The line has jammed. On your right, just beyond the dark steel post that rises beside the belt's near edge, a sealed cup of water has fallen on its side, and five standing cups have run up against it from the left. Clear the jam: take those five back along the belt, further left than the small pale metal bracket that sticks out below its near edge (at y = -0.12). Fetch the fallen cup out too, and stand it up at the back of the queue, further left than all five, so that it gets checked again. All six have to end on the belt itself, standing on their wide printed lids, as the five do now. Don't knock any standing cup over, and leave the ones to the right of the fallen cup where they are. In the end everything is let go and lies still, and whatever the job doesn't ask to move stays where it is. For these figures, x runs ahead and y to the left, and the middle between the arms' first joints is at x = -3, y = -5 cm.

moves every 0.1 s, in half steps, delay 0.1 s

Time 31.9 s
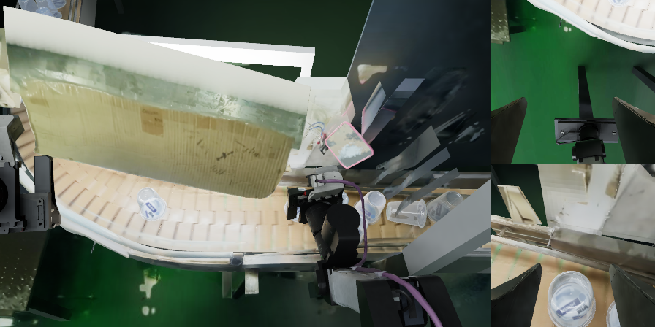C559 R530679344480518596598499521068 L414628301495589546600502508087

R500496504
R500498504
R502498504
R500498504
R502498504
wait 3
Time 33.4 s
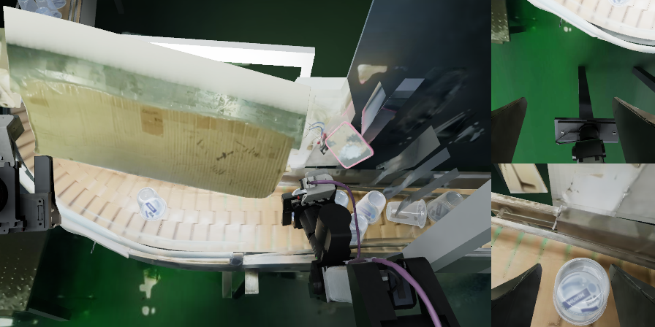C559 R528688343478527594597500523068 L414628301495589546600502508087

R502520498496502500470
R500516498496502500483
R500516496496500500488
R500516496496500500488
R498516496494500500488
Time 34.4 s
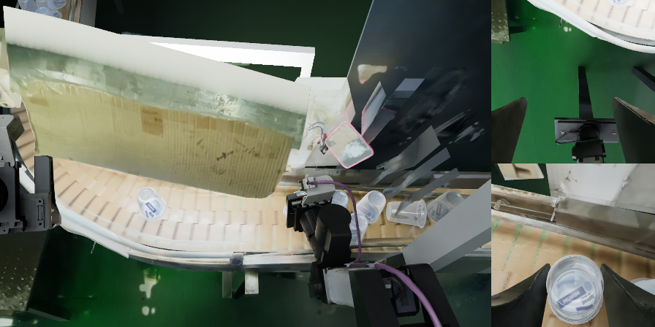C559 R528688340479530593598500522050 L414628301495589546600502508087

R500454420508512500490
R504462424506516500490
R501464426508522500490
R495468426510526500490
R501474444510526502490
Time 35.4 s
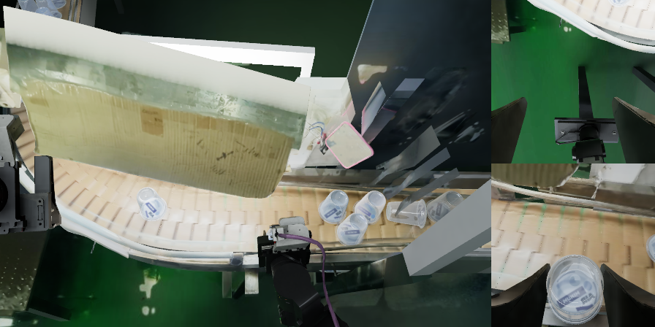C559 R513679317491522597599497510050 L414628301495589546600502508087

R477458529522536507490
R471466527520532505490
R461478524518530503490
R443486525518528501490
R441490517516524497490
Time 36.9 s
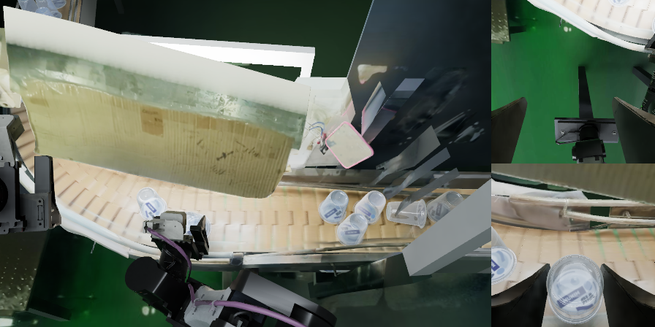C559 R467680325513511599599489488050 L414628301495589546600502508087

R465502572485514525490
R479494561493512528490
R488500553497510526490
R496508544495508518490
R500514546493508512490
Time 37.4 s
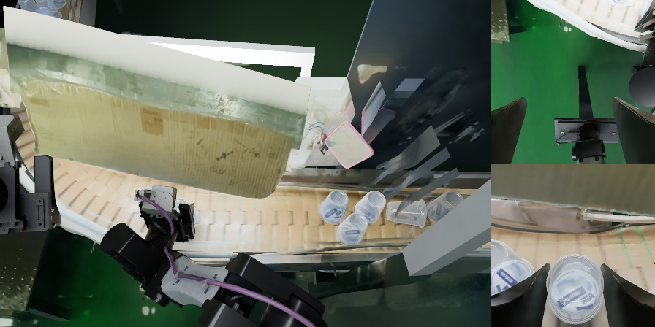C559 R461683335517523596598494484050 L414628301495589546600502508087

R504510542494508510490
R501506532498508510490
R501504524500506508490
R505506518502506506490
R509506518502506502490
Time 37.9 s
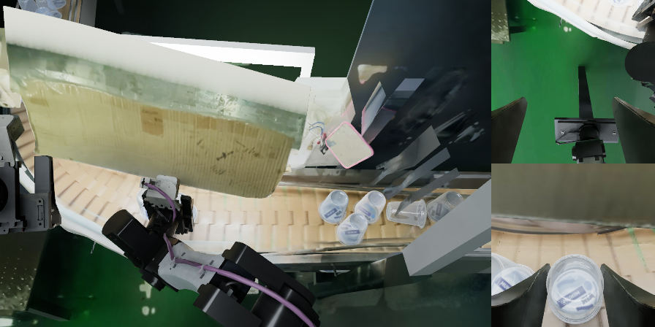C559 R460688340518529594598497482050 L414628301495589546600502508087

R511502518502506502490
R511500512
R512502503
R512502503500504500490
R512502503
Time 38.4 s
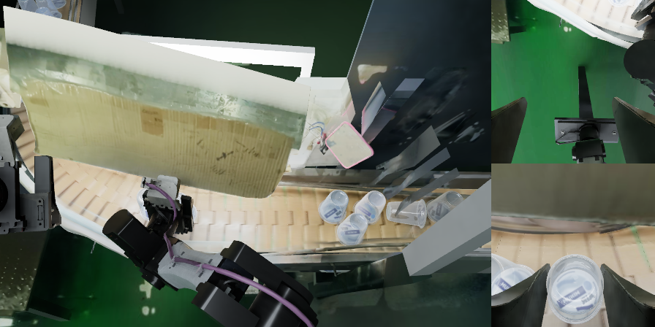C559 R460689340518529594598498482050 L414628301495589546600502508087

R512502503
R512502503
R512502503
R512500503
R512502503
R512502503
R512500501
R510500502
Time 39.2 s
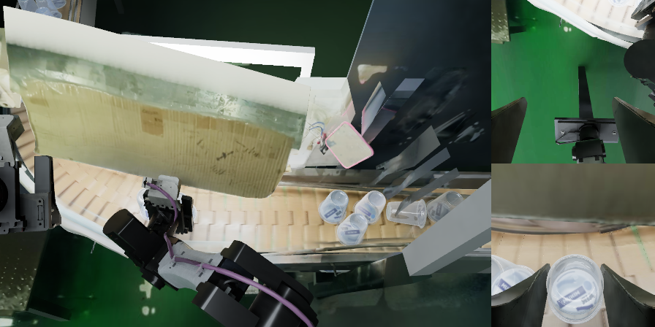C559 R460689340518529594598499481050 L414628301495589546600502508087

R508500502
R508502500
R506502500
R504502498
R504502498
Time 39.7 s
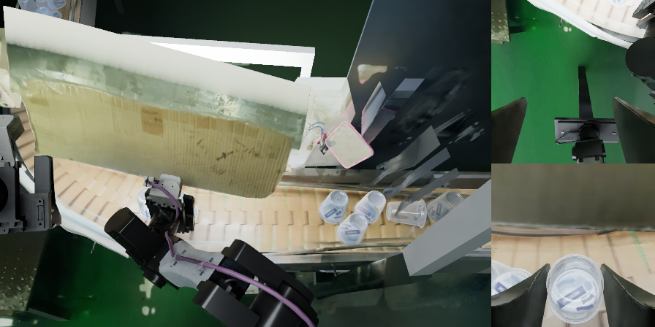C559 R461689341519529594598499480050 L414628301495589546600502508087

hold
hold
hold
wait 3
R500500498500498498523
R500500498500498498523
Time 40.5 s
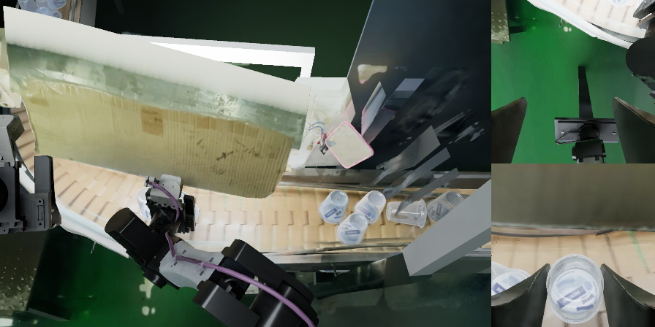C559 R461689341520529594598498480052 L414628301495589546600502508087

R496496500500498500517
R488488505502500506500
R488488505502500506500
R488488505502500506500
R486472491504498506500
R483456477506498506500
R480432457508498506500
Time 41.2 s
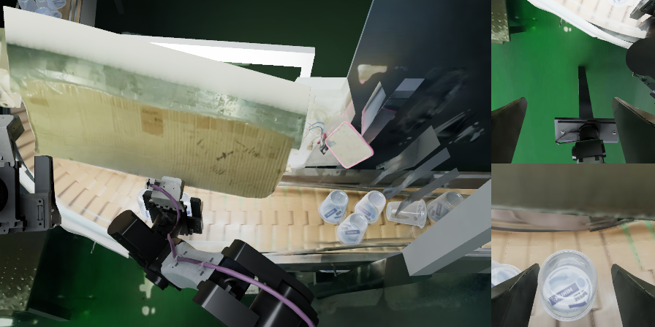C559 R463690340520529593598494480072 L414628301495589546600502508087

R477410441512498505500
R483412441514500507500
R498430448512502507500
R534462450506508504500
R562482447504510502500
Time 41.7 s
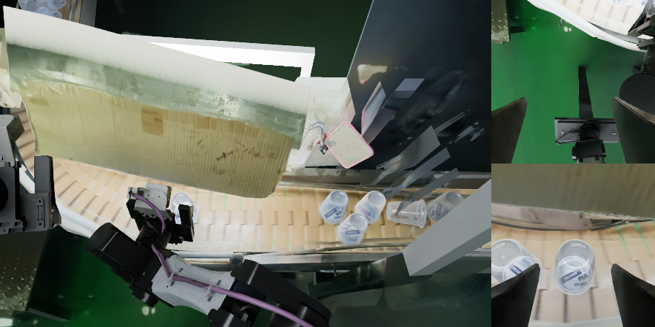C559 R460678330519525595598495482072 L414628301495589546600502508087

R574490449504510506490
R578488452504510510490
R576490456502510510494
R576494460503512512500
R578496464503512512500
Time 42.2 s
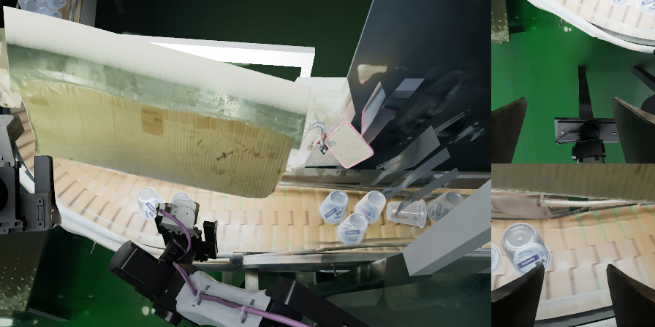C559 R476677321524526593597492477062 L414628301495589546600502508087

R581498466503514512500
R583498470503516512500
R585498476505518514500
R589500480505520514500
R591500480505520512500
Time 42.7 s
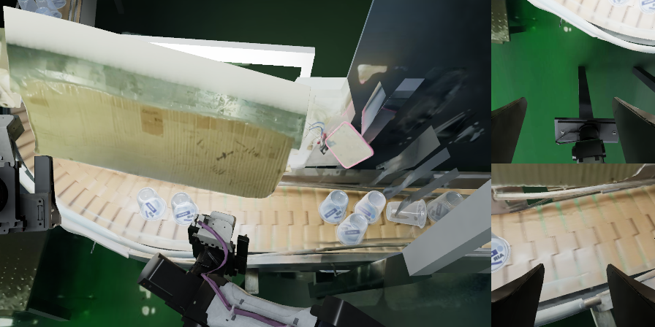C559 R492677315531529591595495469062 L414628301495589546600502508087

R591500484502520510500
R591500484502520510500
R592502488500522510500
R592504488500522510500
R588508490498520508500
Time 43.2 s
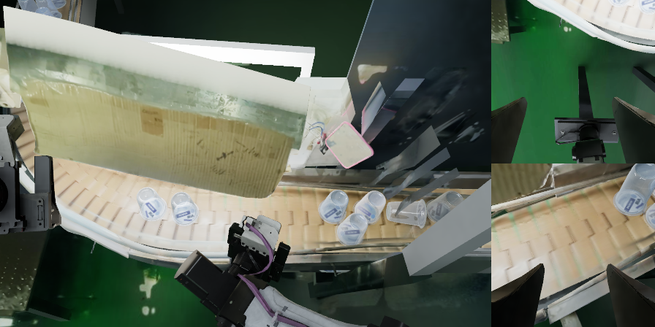C559 R511676312542531585590499456062 L414628301495589546600502508087

R586510496496520508500
R586510502496522508500
R578510504494518506500
R578510508492518504500
R579512512490516502500
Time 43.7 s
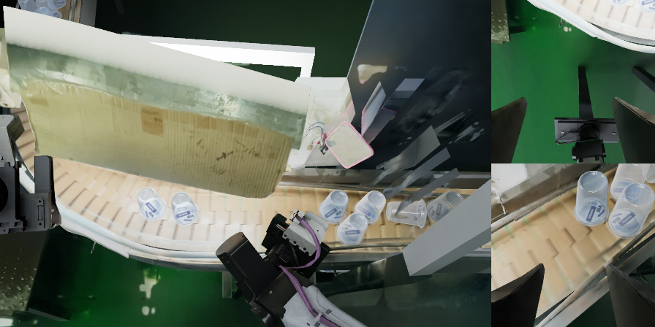C559 R529675314554533577580506440062 L414628301495589546600502508087

R577512512490516502500
R579514510488514503500
R579512510488512503500
R574512509488510503500
R573518511486508503500
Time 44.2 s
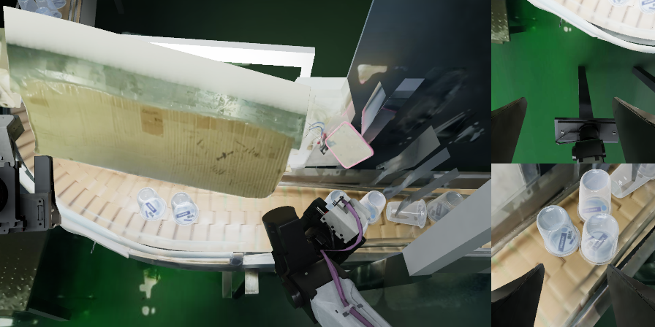C559 R547675319565537566568510428062 L414628301495589546600502508087

R567522511486506503500
R558524509486504503500
R536526506486500503500
R522532507486496503500
R516534509490496502500
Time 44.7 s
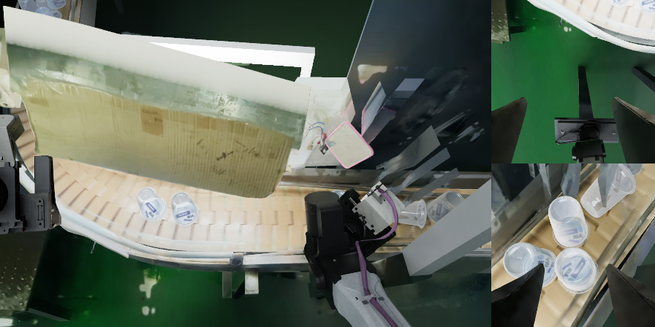C559 R561676321570541559561509421062 L414628301495589546600502508087

R516534507490496500500
R514536503488496501500
R508534498488496501500
R498520502492494500500
R490504508498494500500
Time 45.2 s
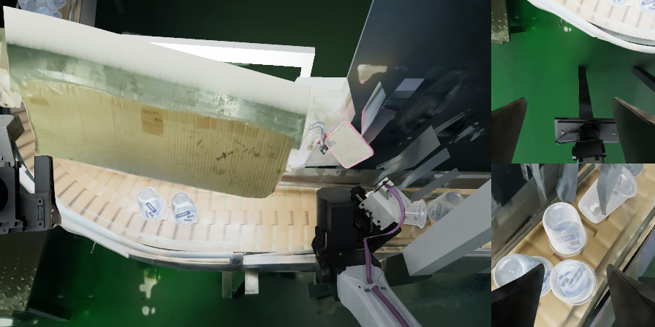C559 R565678323570542558561508421062 L414628301495589546600502508087

R490502508
R492502506
R494502506
R494502506
R492502506
R492502506
R494502506
R496502506
R496502504
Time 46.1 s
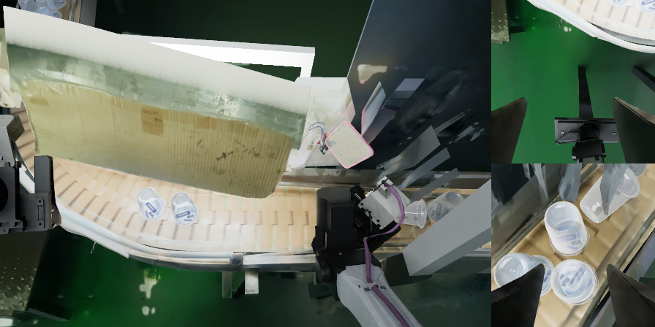C559 R564678324569543558562507422062 L414628301495589546600502508087

R498498504
R498496504
R498496502
hold
hold
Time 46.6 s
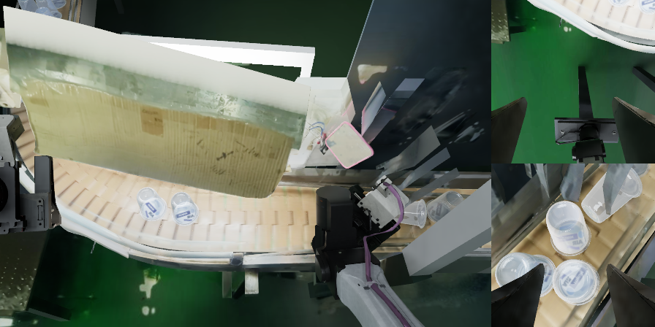C559 R564678324569543559562507422062 L414628301495589546600502508087

hold
R498522504494500500500
R498544506490500498500
R498560506486500499500
R498564500484500499500
R500552496486500499500
R500538496490500500500
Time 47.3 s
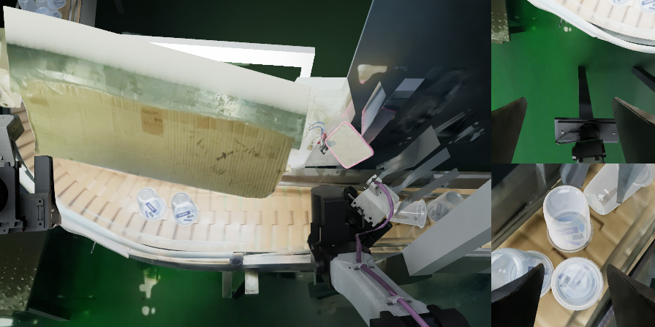C559 R564687326569547555562501422062 L414628301495589546600502508087

R500520496494500500475
R500512496496500500475
R500506498500500500486
R500506496500502500487
R500506496498502500487
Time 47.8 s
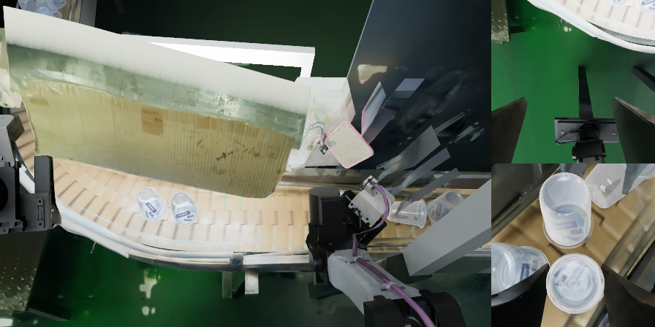C559 R564690326569548554562499422051 L414628301495589546600502508087

R500506496498502500487
R500480500508502502490
R498456504516500503490
R495438486516500503490
R492424466516500505490
R478434449514496501490
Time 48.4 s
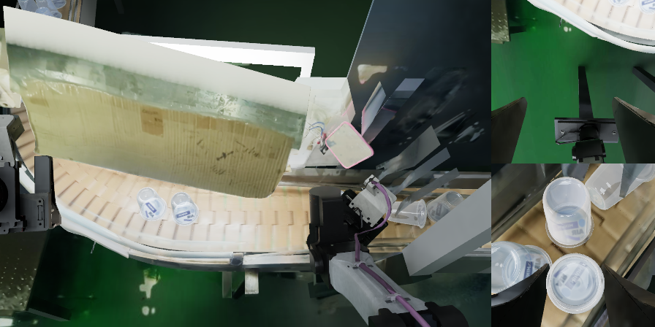C559 R563686325568548556563500423051 L414628301495589546600502508087

R463452440512492499490
R470476447508494498490
R462482462512492491490
R449482474517488487490
R457486478515490487490
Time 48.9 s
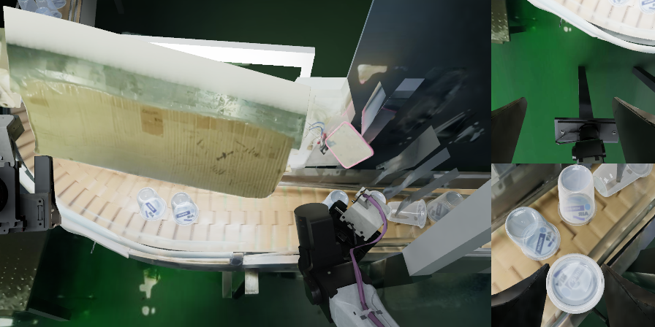C559 R552679317561545566572503431051 L414628301495589546600502508087

R459486486517492487490
R453486490521492487490
R440492493519486485490
R442504493515486481490
R461510490511490479490
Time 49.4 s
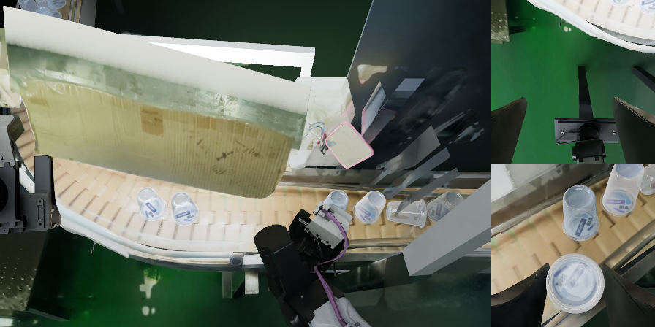C559 R535677317550533580583507445051 L414628301495589546600502508087

R461508490509490480490
R456506494509488478490
R450504496511486479490
R450504496507488480490
R450504498505488478490
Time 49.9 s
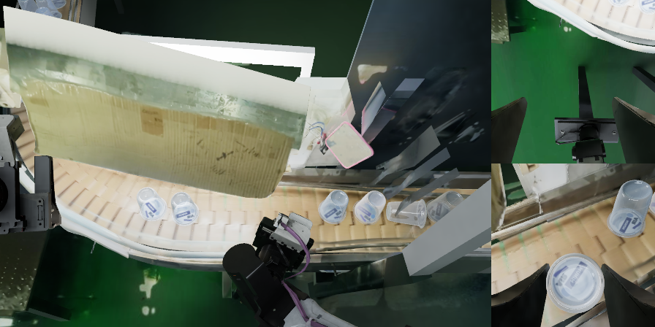C559 R519678319538521590591509459051 L414628301495589546600502508087

R442498505507488484490
R436488511507488488490
R433482517508490492490
R429476519510492496490
R447478514508494496490
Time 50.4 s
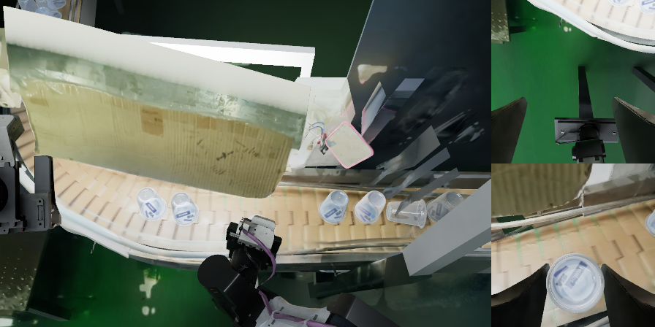C559 R503678321528515595596506471051 L414628301495589546600502508087

R444484511504494494490
R438488509502494494490
R422488508502494496490
R420486500502498494490
R424480494
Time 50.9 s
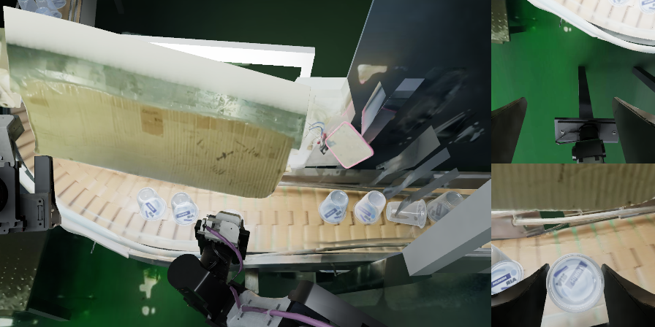C559 R487678323520513597598503479051 L414628301495589546600502508087

R426474491504506498490
R426474491500510504490
R426476491494514508490
R424474494497516520490
R414480508496518536490
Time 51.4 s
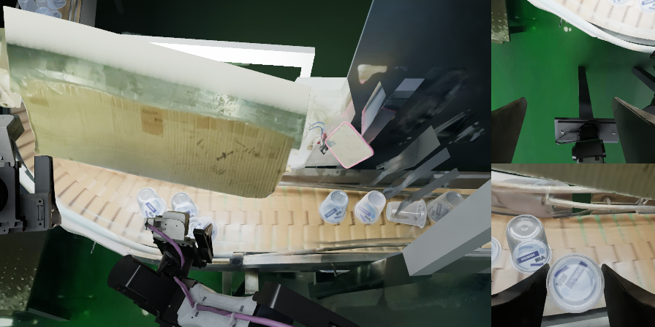C559 R471678320522520596597484481051 L414628301495589546600502508087

R413494520492518540490
R415514532486516543490
R423524534482512539490
R447520526485510531490
R467520528487508523490
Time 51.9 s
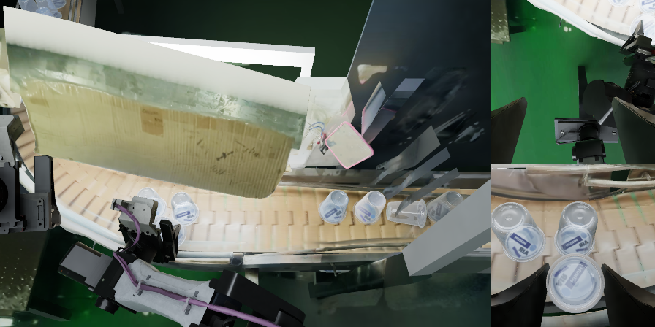C559 R454681321524536590597492477051 L414628301495589546600502508087

R479520527489508517490
R483520527490506510490
R489516523492506506490
R495512518496506504490
R501508518500506504490
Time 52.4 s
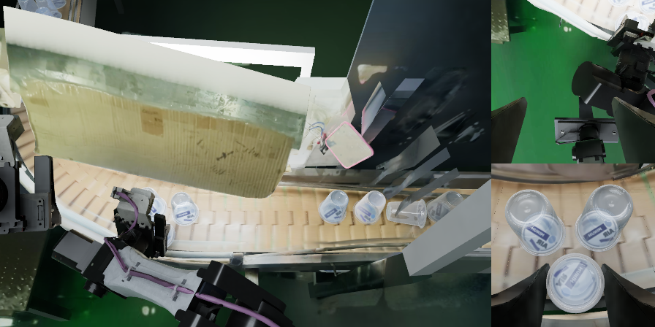C559 R448687324523547585597496476051 L414628301495589546600502508087

R503506518502506504490
R505504520502506504490
R503502520504506504490
R507498516504506504490
R513494513504506502490
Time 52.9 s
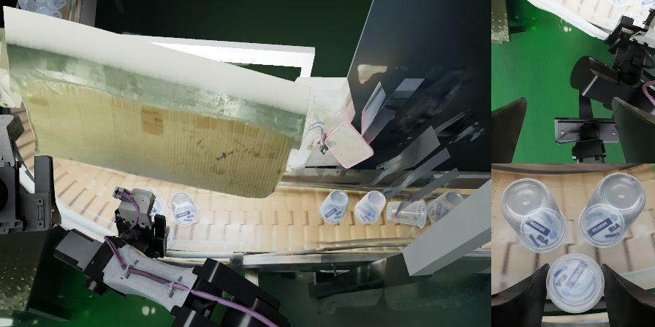C559 R448690324522550584597496476051 L414628301495589546600502508087

R513492513504506502490
R513492513504506502490
R513494513504506502490
R513492513504506502490
R513494513504506500490
R513492513504506500490
R513492511504504500490
R508492508
R506494504
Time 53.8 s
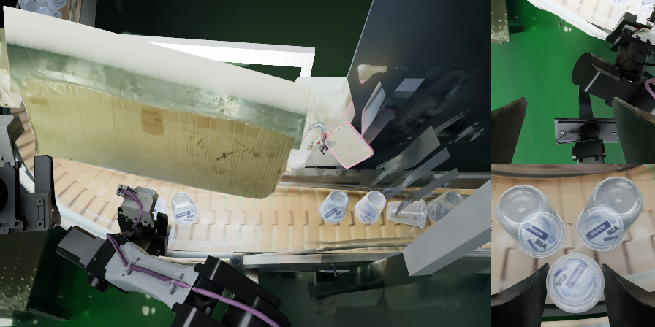C559 R448690325524550584597498474051 L414628301495589546600502508087

R504494502
R504494502
R504496500
R504496500
R502498498
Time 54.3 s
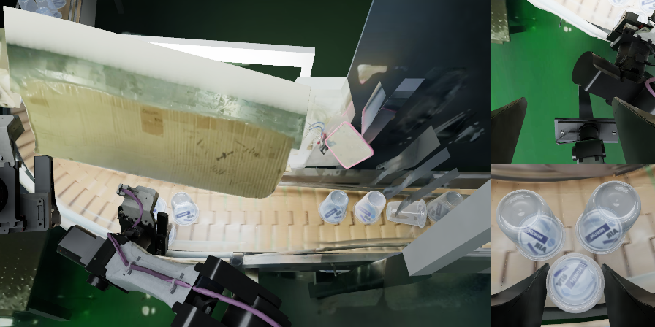C559 R449690326524548584596498474051 L414628301495589546600502508087

R502496498
R500496498
R500494500
R498494498
R498494500
R500494500
R500494500
R498494500
R500496500
R498496500
R498496500
R498496500500500502522
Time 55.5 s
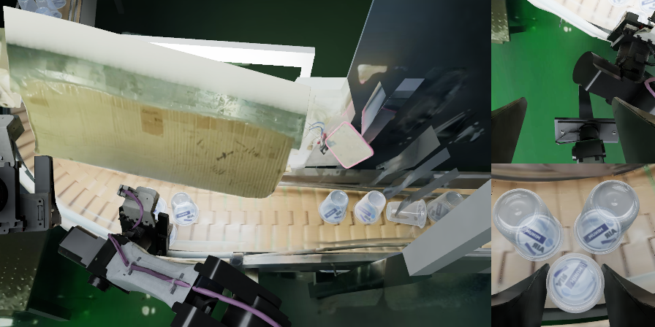C559 R449690326525548584596497474051 L414628301495589546600502508087

R500496500500500502522
R500496498500500502516
R500504498
R500512498
R500514498
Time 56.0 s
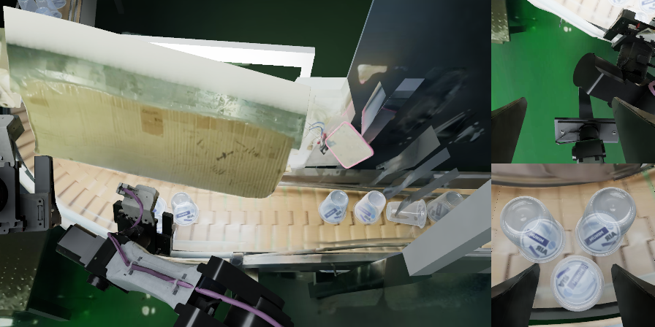C559 R449688326524547585596499473072 L414628301495589546600502508087

R495496486504498496500
R491476476510498496500
R488446466522500493500
R478418457532498497500
R472404463536500504500
R479398475534502508500
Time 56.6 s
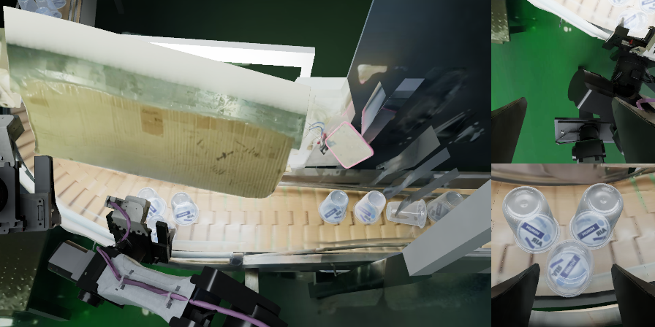C559 R449684320525539589597493476072 L414628301495589546600502508087

R507430486528502507500
R532462489522502505500
R563484487514500499500
R578496490508498496500
R582498492502498492500
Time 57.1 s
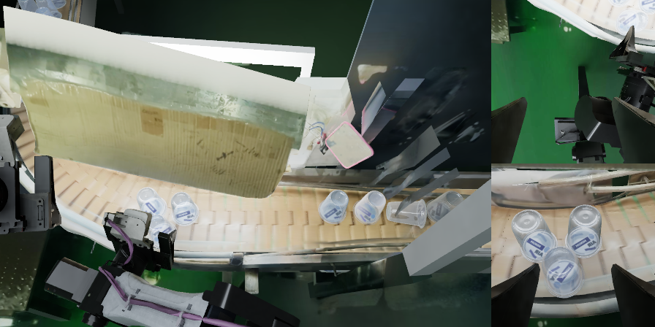C559 R453675317524526594597501475072 L414628301495589546600502508087

R586498494500496490500
R588502502500498490500
R594508500495496486500
R592512498495496484500
R590514494493494486500
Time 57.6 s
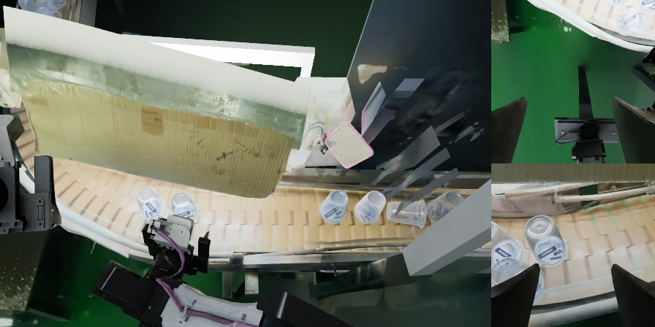C559 R471674316523523595597504476072 L414628301495589546600502508087

R588516492493492486500
R586516490493492486500
R584514488493490486500
R582516488493490486500
R582514490493490486500
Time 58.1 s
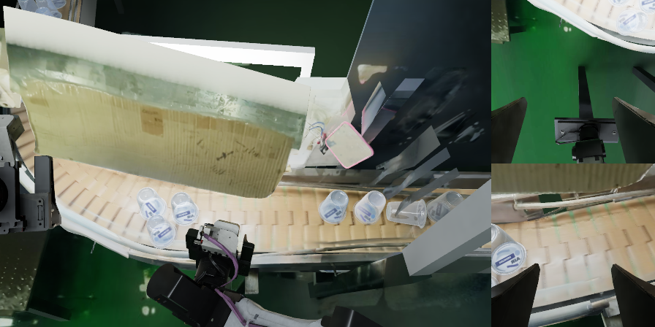C559 R491675314522521595597504477072 L414628301495589546600502508087

R580516492493490486500
R578516492493488486500
R576516497493488488500
R574516501493488488500
R570518505491488488500
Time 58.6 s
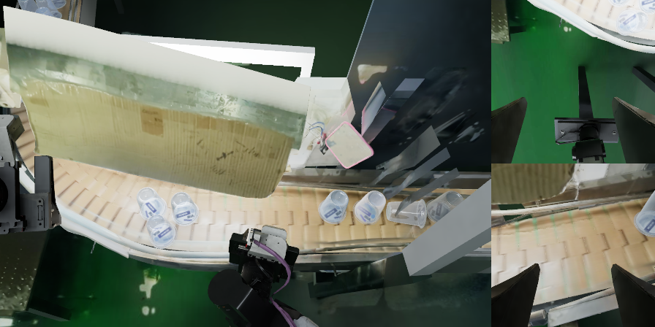C559 R510675313522519596597504477072 L414628301495589546600502508087

R567518513491486488500
R563516519492484492500
R555516523492482492500
R548516532492480492500
R542518540492478494500
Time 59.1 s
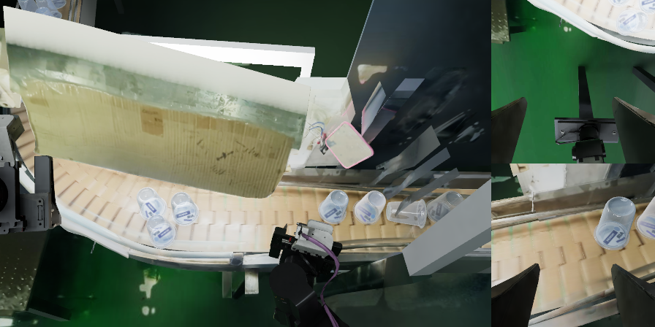C559 R530675316525519595596502474072 L414628301495589546600502508087

R536520540490476494500
R528518549492474494500
R521516559494474496500
R519510567496474496500
R518498577500474498500
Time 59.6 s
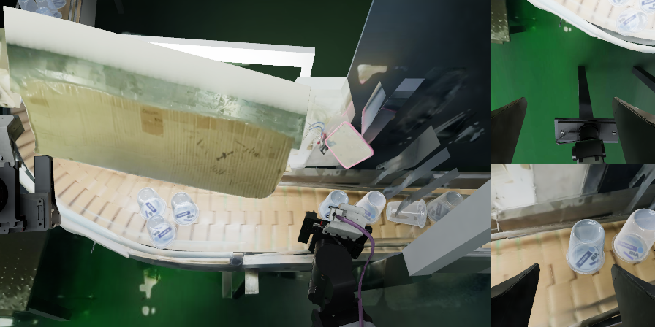C559 R545676325525519595597500474072 L414628301495589546600502508087

R512486584504476500500
R508490578504476500500
R501494564504478500500
R499502556502480500500
R494508548500482500500
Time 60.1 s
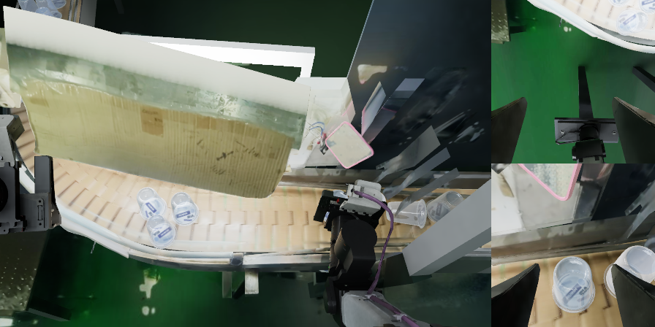C559 R553675337521516597598501479072 L414628301495589546600502508087

R494512544500486500500
R494512538500488500500
R496510536500488500500
R493508528498490500500
R489508521498490500500
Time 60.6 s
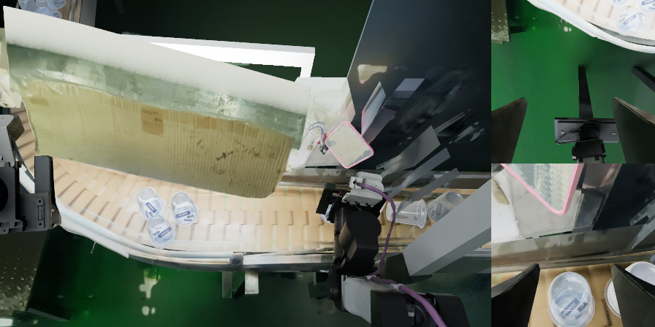C559 R554676342518515597598501482072 L414628301495589546600502508087

R485512513496488500500
R482516507496488500500
R482518505494490502500
R484518505494490502500
R484518505494490502500
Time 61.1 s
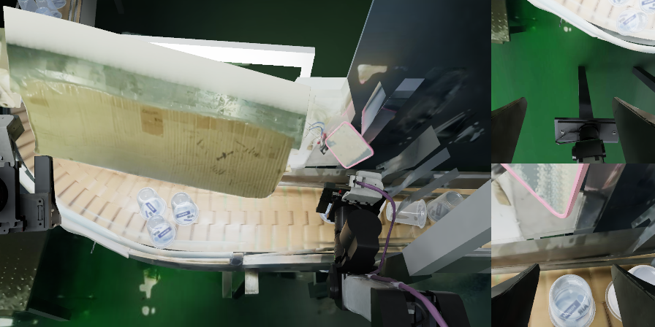C559 R554676342517515597599500483072 L414628301495589546600502508087

R484518505494490502500
R484518505494492502500
R486518505494492502500
R488516505496494500500
R490510504498494500500
R494504504
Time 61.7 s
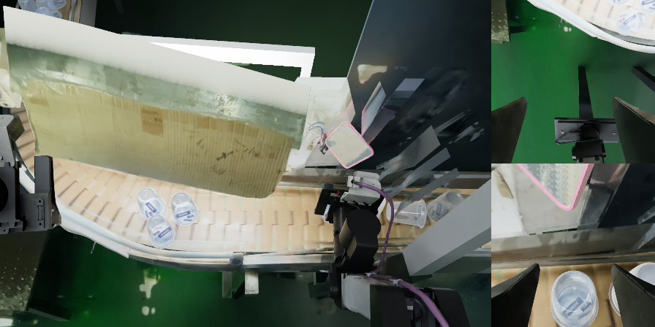C559 R553678342514517597599500485072 L414628301495589546600502508087

R498496504
R500494504
R500494504
R500496504
R502496504
